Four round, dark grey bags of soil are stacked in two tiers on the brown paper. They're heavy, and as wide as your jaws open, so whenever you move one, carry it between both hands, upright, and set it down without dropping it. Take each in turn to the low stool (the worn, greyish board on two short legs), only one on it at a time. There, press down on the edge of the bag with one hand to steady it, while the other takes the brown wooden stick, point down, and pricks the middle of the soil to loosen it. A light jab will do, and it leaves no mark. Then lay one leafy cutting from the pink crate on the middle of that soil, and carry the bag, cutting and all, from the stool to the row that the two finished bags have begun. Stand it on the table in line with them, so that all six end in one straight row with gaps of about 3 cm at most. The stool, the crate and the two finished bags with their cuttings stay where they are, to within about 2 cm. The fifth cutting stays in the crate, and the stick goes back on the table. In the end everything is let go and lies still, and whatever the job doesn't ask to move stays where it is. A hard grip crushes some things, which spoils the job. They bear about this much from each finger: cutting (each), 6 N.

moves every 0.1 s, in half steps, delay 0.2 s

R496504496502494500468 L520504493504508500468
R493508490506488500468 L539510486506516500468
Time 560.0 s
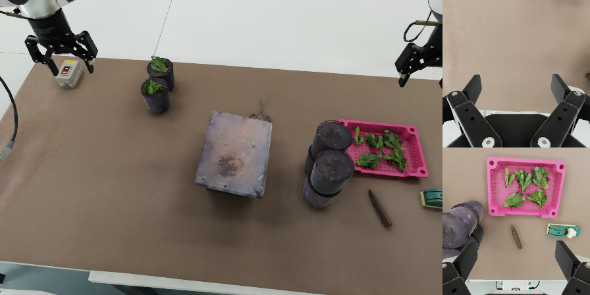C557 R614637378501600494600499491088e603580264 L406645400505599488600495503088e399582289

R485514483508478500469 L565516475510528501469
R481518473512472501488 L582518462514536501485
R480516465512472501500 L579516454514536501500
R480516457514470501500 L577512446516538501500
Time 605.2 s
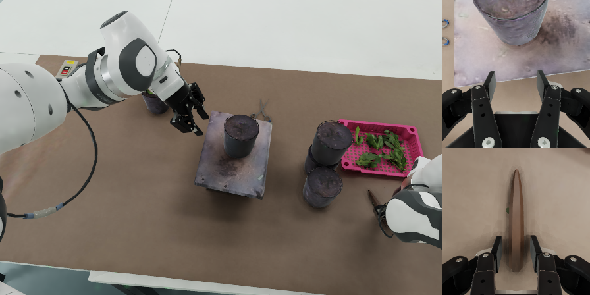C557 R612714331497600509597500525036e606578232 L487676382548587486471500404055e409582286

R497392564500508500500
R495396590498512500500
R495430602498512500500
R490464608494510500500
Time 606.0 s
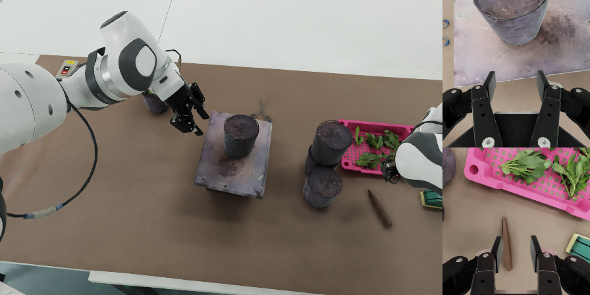C557 R613690350501600508598498518036e605578235 L487676382548587486471500404055e409582286

R483516599494510506500
R482512579496508506500
R484514583496506506500
R483516587494508506500
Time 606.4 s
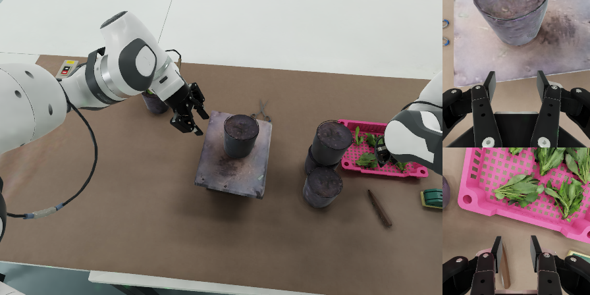C557 R613692364502600505599497514036e604578251 L487676382548587486471500404055e409582286

R483514597494508506500
R482516579496506506500
R481520585496506508500
R481524589496508508500
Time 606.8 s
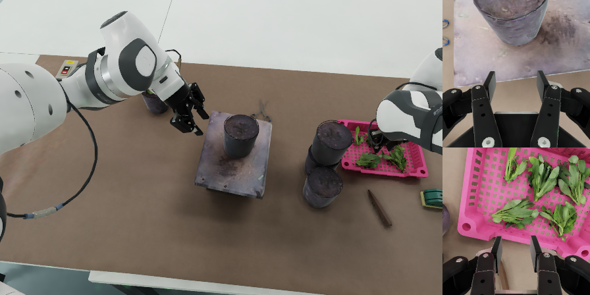C557 R613692373503600504599497511036e603580261 L487676382548587486471500404055e409582286

R483522597494510508500
R483536595494508506500
R481550585496506506500
R483550563498504508500
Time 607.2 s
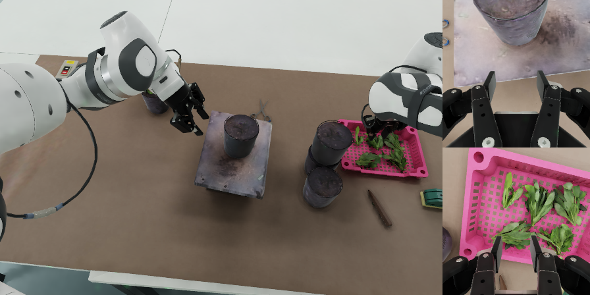C557 R613693386503600501600497507036e602584273 L486676382548587486471500404055e409582286

R482554541498504508500
R485550527500502508500
R485544521500502508500
R485538519502502508500
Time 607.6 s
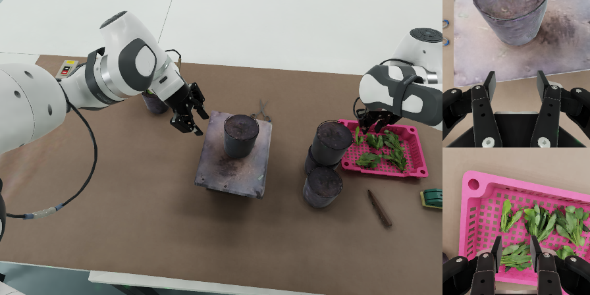C557 R612700392503600499600497505036e602588282 L486676382548587486471500404055e409582286

R485534517504502508500
R485534517504502506500
R485534515504502506500
R485536513504502506500
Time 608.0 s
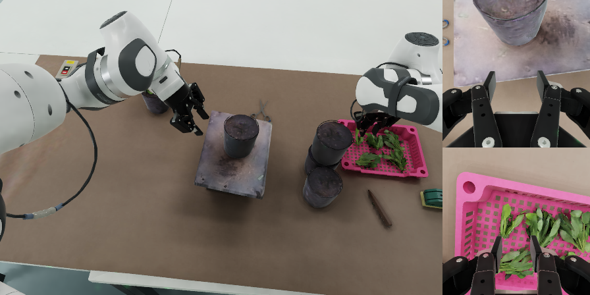C557 R612703393503600498600497505036e601590284 L486676382548587486471500404055e409582286

R485536513504500506500
R485534511504500508500
R485528509504500508500
R485522509504500508500
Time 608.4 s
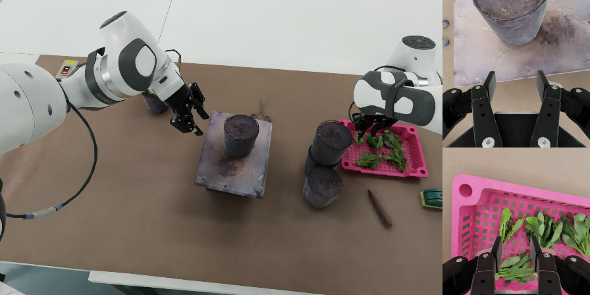C557 R612706393503600498600497505036e601590286 L486676382548587486471500404055e409582286

R485518509504500508500
R485516509504500508500
R485516509504500508500
R490516505504500506500
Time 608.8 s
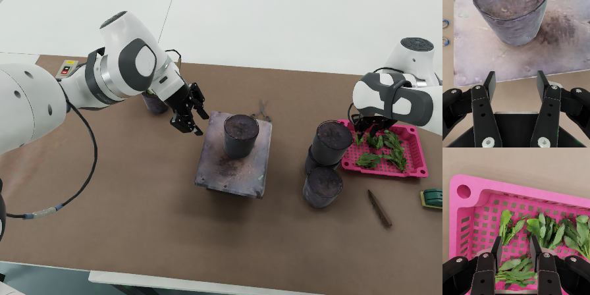C557 R612707394502600499600498504036e601591287 L486676382548587486471500404055e409582286

R496512504
R500508500
hold
R502498496
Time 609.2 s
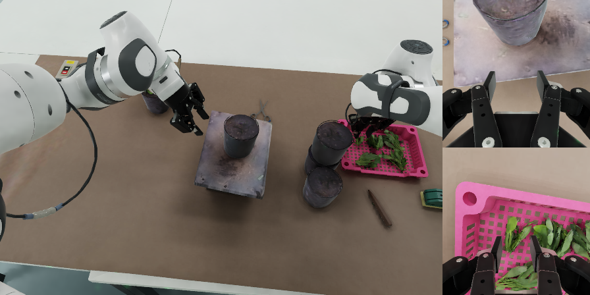C557 R610709395500600500600500503036e601591287 L486676382548587486471500404055e409582286

R500496496
R498496496
R498496496
R498496496
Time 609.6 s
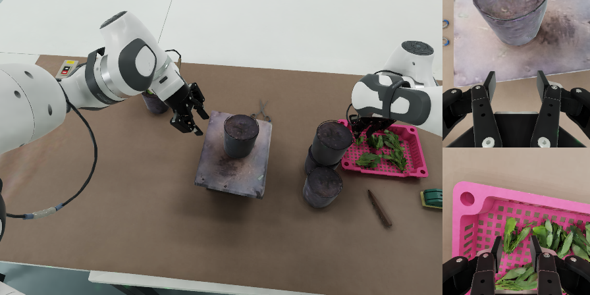C557 R611709395499600500600501504036e602592288 L486676382548587486471500404055e409582286

R500496496
R500496496
R500494496
R500500496
R500508498
R500514498
R500518500
R498520502
R498520504
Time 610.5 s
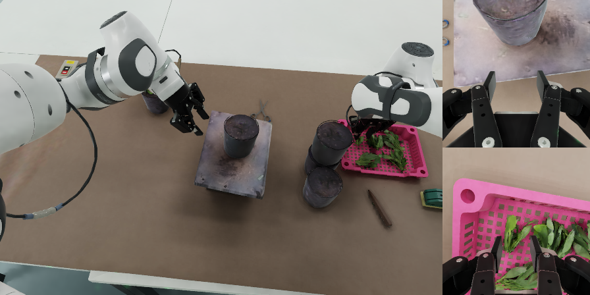C557 R611710394499600500600501504036e602591287 L486676382548587486471500404055e409582286

R498522504
R500524506
R500526508
R498528508
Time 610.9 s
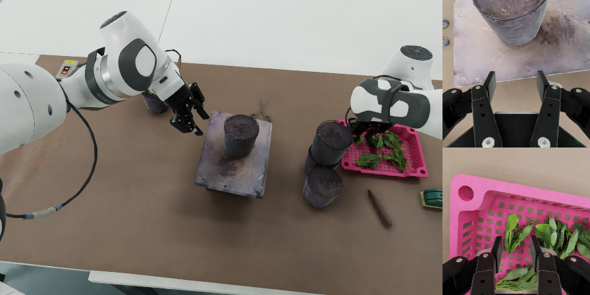C557 R610711393499600500600501504036e602591287 L486676382548587486471500404055e409582286

R491526510
R485522509
R483516511
R481514511
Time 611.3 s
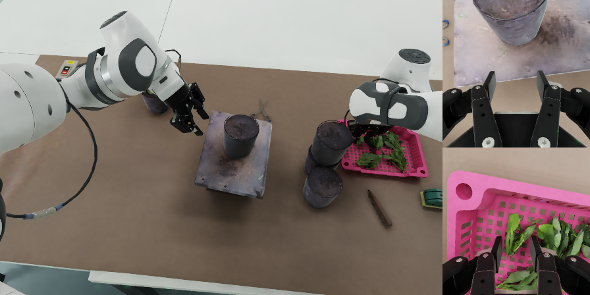C557 R610713393499600501600501504036e601592288 L486676382548587486471500404055e409582286

R481512511
R481512509
R485512509
R489512509
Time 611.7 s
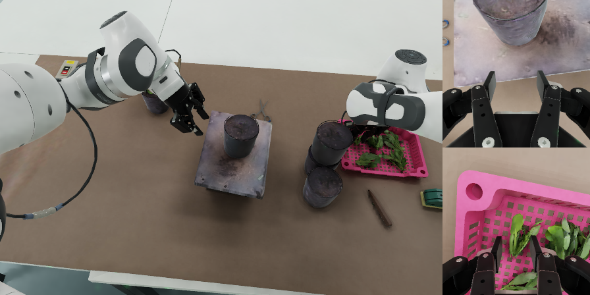C557 R607713393499600501600501506036e601592288 L486676382548587486471500404055e409582286

R493512510
R493512510
R495512510
R498510508
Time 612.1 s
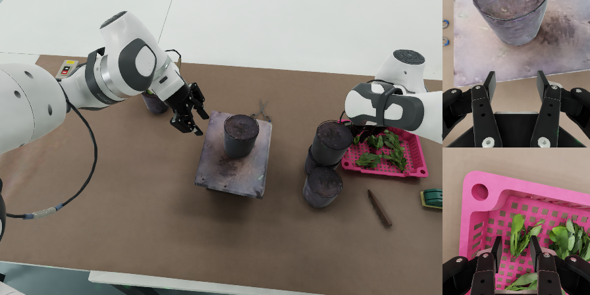C557 R606714393499600501600501505036e601592288 L486676382548587486471500404055e409582286

R502506508
R506500508
R506496508
R504498504
